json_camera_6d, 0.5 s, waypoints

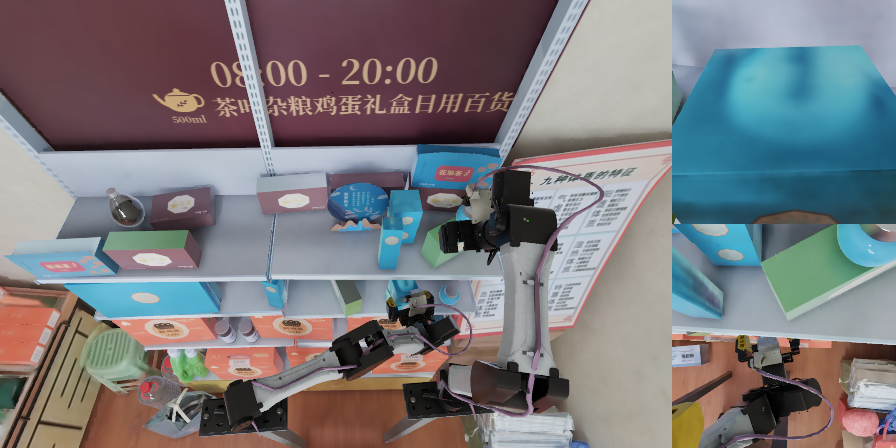R 296 33 792, -2 13 99, 100 -8 3, 94. L 231 240 1188, -23 -64 73, 97 -22 12, 94. Camera 1244, -2 -56 -83
{"right": {"position": [0.296, 0.033, 0.792], "rotation": [-0.081, -0.989, 0.124, 0.997, -0.079, 0.028], "gripper": 0.094}, "left": {"position": [0.231, 0.240, 1.188], "rotation": [-0.083, -0.737, -0.670, 0.969, -0.216, 0.118], "gripper": 0.094}}

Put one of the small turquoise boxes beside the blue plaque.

{"right": {"position": [0.296, 0.033, 0.792], "rotation": [-0.081, -0.989, 0.124, 0.997, -0.078, 0.028], "gripper": 0.094}, "left": {"position": [0.230, 0.231, 1.199], "rotation": [-0.084, -0.743, -0.664, 0.969, -0.216, 0.119], "gripper": 0.094}}
